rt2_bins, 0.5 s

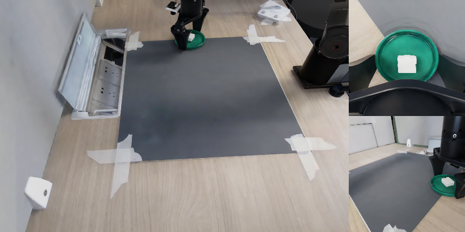R 298 -192 13, 0 0 -100, 54 84 0, 91. Camera 377 412 430, -2 -60 -80, -100 7 -2

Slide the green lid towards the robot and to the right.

0 128 128 128 128 128 129 0
